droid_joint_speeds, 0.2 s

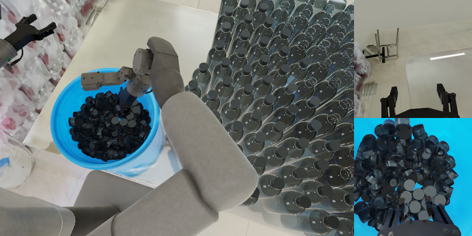R joints 111 38 -127 -87 52 0 63, 392 -90 129, -22 47 -85, 90 43 0, 36. L joints -12 11 -2 -117 -13 52 -4, 574 222 231, 97 -15 -21, -15 -99 0, 72. Camera 169 -362 799, 34 12 -93, 29 -96 -1

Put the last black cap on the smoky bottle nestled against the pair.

[-0.07, -0.10, 0.00, 0.08, -0.05, -0.10, 0.01, 0.50, 0.00, 0.00, 0.00, 0.00, 0.00, 0.00, 0.00, 0.00]
